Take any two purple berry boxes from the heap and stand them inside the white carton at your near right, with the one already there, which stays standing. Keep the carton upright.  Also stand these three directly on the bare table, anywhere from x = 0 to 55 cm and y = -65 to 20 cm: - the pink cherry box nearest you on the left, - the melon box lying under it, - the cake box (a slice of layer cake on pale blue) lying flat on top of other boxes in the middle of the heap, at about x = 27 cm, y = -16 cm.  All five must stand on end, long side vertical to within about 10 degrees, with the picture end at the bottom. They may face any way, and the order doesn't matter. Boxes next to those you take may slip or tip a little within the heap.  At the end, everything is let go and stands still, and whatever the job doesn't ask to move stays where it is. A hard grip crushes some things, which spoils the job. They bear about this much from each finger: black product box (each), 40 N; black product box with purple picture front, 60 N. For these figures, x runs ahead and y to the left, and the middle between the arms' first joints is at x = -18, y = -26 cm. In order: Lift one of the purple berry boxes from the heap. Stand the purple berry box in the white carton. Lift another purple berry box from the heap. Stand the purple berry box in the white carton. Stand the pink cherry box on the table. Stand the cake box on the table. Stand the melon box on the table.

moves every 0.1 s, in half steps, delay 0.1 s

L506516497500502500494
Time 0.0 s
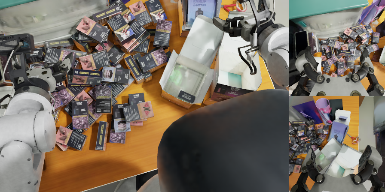C578 R562677345469557576593500537121e629688258 L442673312490558581599500512121e427685203

L513530494498504500494
L531564488494506499488e493494459
L543590485494508497488e496496448
L550610478488508499488
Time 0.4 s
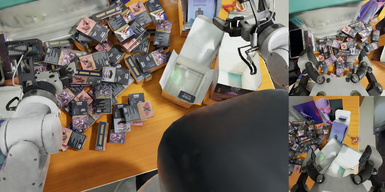C578 R562677345469557576593500537121e629688258 L446681311493559581600499509110e428685198

L554614477486506500488
L556612481484504498488
L556612481482504498488
L554608483480504498488
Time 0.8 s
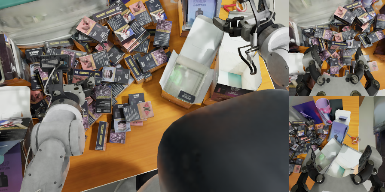C578 R562677345469557576593500537121e629688258 L456703308496566575600500506094e431687192

L554608481477504497488
L549604486471504497488
L543600489468504500488e512510547
L528582497478502501491e506506537
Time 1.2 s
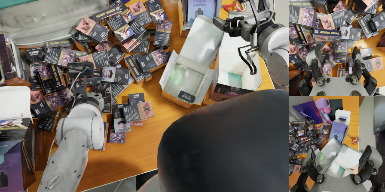C578 R562677345469557576593500537121e629688258 L466726304498579561600500504077e436691194

L516570500486502500495
L508550501492500499500
L504530502
L502512502
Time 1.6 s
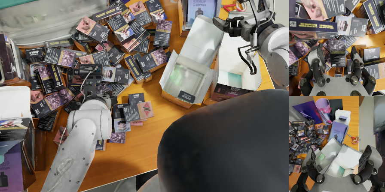C578 R562677345469557576593500537121e629688258 L468738303498585553600500503071e437692198

L502504500
hold
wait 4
L500504500
L502506500
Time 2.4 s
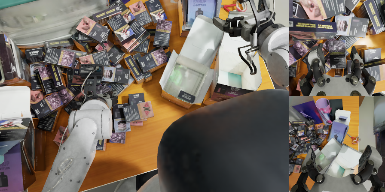C578 R562677345469557576593500537121e629688258 L469739304499585553600500503071e438692198

L502514498500502500500
L502518498
L500522496
L500524498
